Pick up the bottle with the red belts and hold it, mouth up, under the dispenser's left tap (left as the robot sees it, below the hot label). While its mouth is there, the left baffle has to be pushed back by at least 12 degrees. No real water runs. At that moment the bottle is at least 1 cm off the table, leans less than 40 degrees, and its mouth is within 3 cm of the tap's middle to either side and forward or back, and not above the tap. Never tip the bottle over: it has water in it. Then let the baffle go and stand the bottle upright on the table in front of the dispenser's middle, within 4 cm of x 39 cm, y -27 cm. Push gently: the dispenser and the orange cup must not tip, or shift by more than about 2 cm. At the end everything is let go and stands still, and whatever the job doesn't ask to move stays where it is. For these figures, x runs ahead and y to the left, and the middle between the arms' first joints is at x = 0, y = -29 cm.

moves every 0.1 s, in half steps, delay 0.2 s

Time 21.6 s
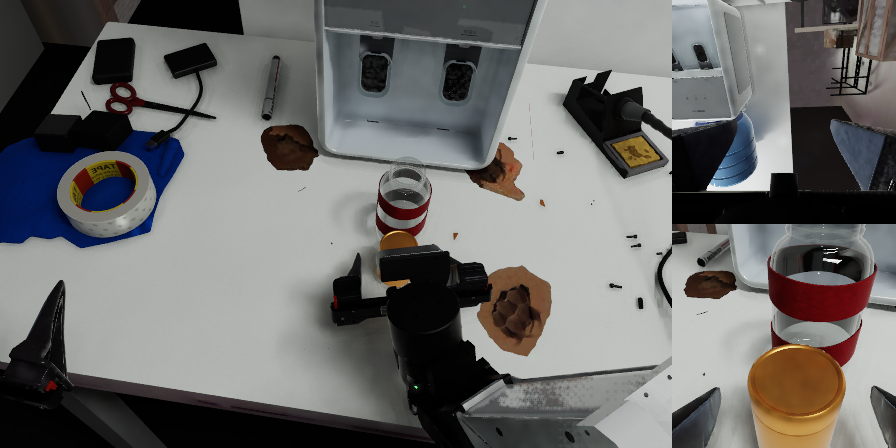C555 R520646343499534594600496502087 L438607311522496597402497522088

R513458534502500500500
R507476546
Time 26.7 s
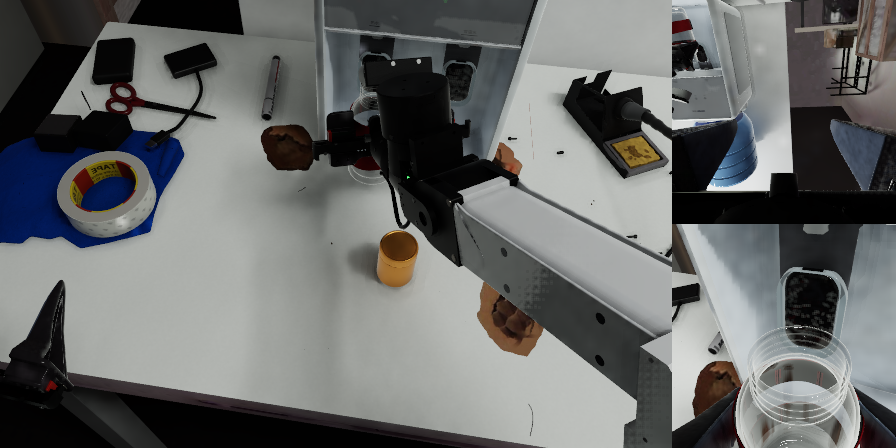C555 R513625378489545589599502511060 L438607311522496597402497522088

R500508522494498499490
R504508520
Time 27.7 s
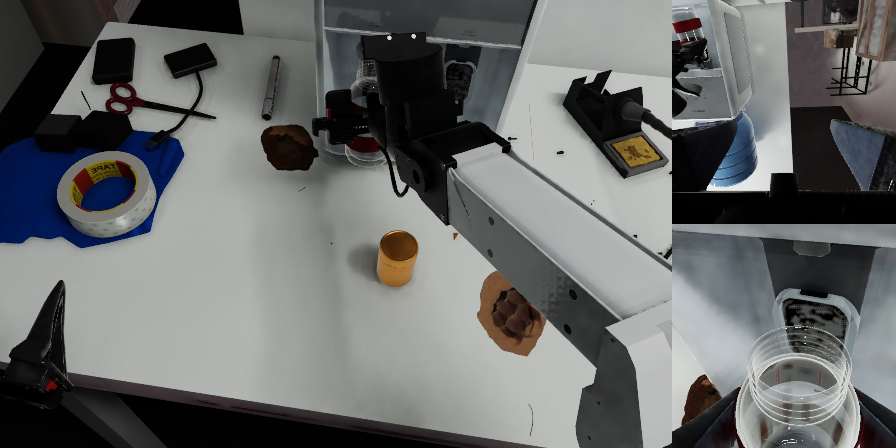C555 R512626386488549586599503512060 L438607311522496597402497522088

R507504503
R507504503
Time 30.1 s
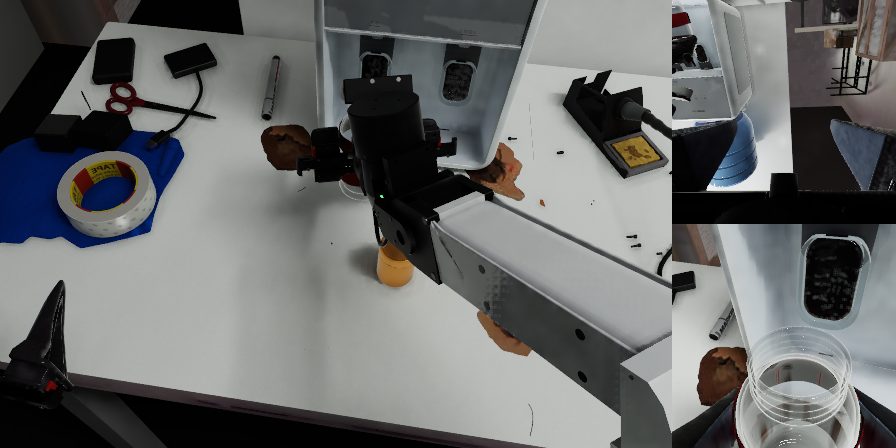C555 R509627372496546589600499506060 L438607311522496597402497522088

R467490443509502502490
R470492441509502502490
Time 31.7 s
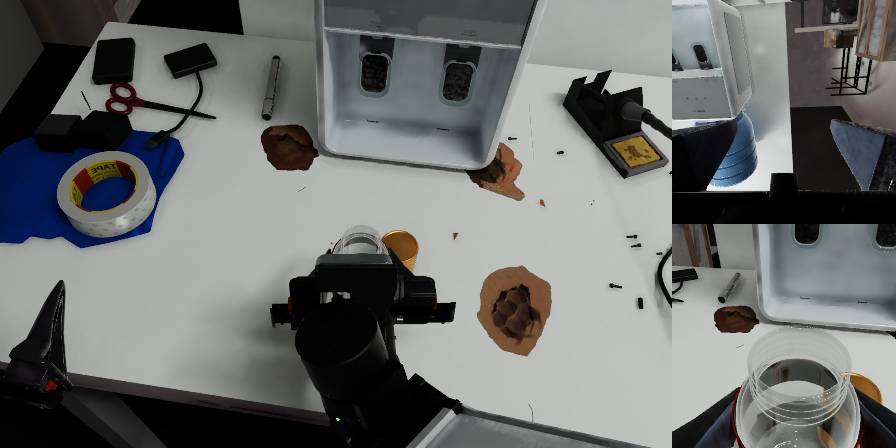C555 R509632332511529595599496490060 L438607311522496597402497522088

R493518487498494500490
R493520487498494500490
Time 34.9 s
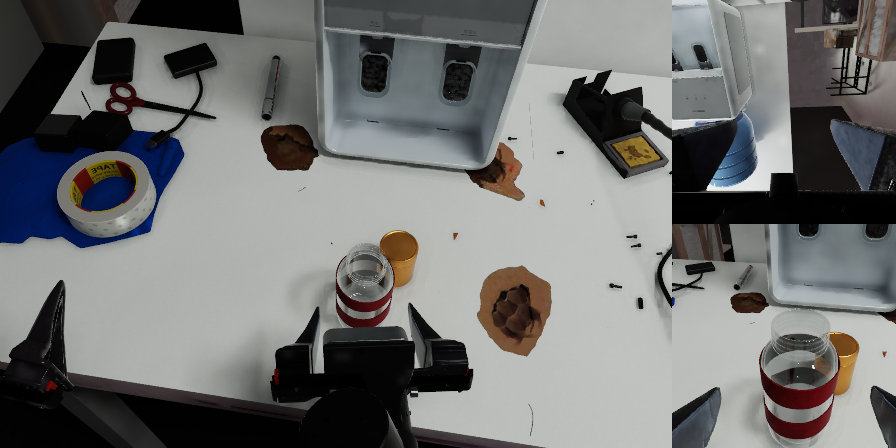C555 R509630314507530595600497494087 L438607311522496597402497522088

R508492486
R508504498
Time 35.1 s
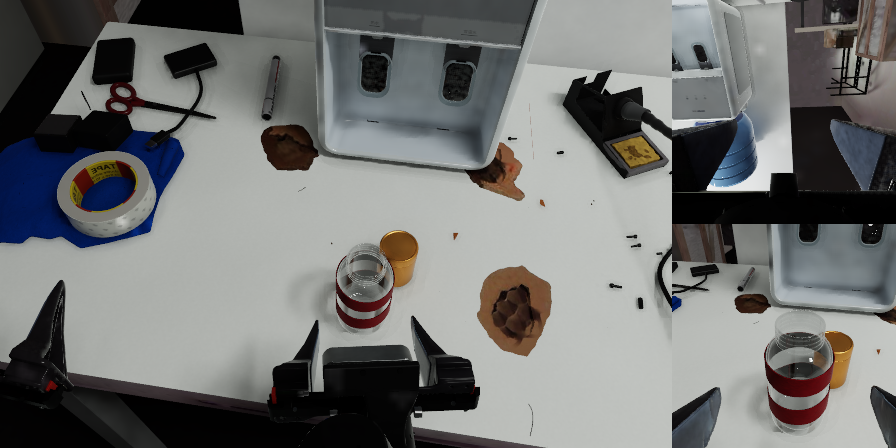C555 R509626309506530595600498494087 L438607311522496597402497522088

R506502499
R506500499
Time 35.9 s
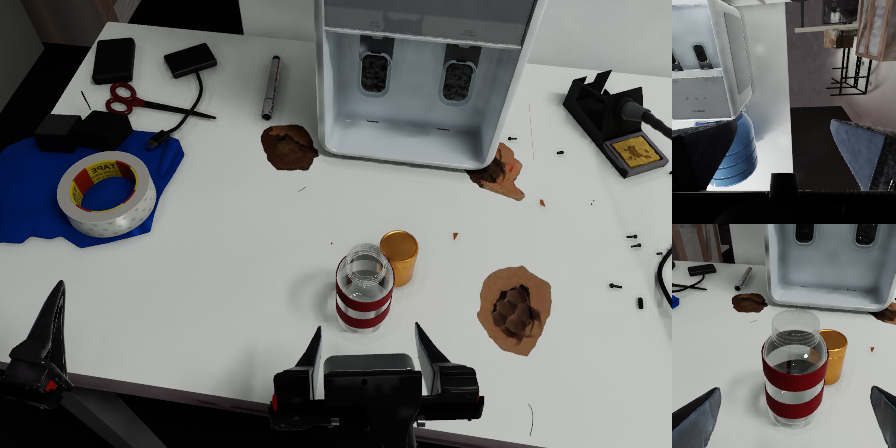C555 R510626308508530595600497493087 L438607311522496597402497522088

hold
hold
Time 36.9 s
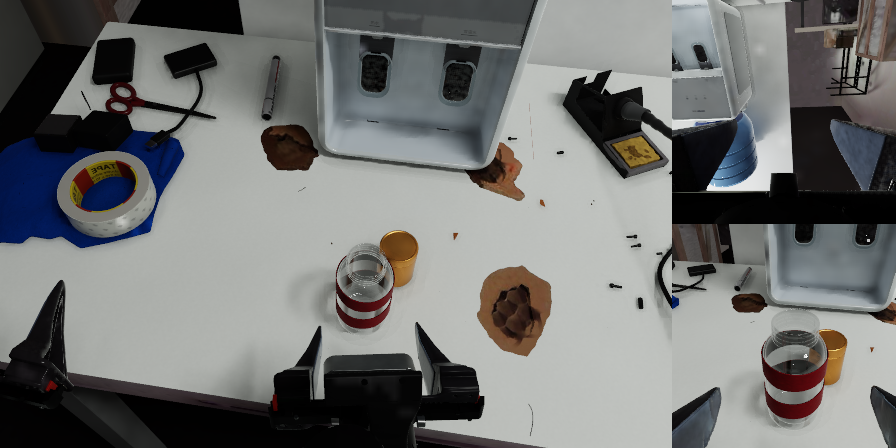C555 R510626308508530595600497493087 L438607311522496597402497522088

done
